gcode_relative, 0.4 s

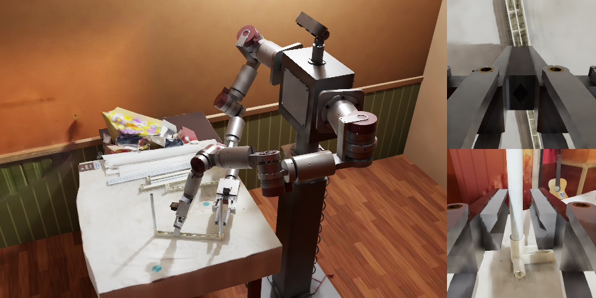R 416 215 80, 50 85 -14, 86 -51 0, 19. L 575 162 32, 23 -16 -96, -59 -81 -1, 0. Camera 868 1472 1321, -28 -77 -56, -94 34 0

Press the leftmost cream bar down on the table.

T1 G91 G1 X4.5 Y-3.3 Z-5.8 A-1.3 B0.5 C-0.4 S47.8
